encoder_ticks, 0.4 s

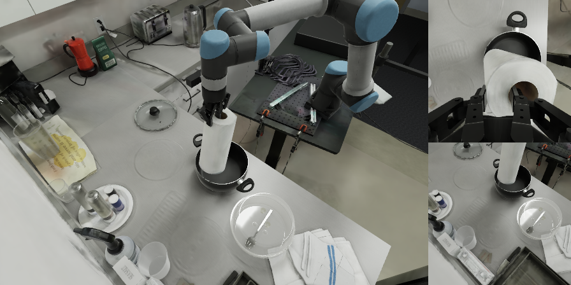R joints -203 -65 70 -95 -90 67, 675 -136 415, 1 0 -100, -100 -1 -1, 31. Camera 1086 293 1048, -43 -44 -79, -72 69 0
-259,1312,2842,962,1028,2808,31

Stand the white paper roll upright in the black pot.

-264,1291,2871,958,1026,2807,0
